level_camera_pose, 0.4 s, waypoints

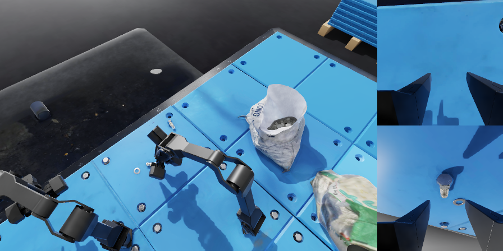R -166 881 376, -49 87 8, -15 1 -99, 45. L -542 818 185, -11 99 4, 74 6 67, 44. Camera 944, -2 84 54, 100 2 0
R458720344451587508485501401045 L364705296489599504574506567044

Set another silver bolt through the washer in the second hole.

R459731345451587508486501401044 L365705296489599503574506567044
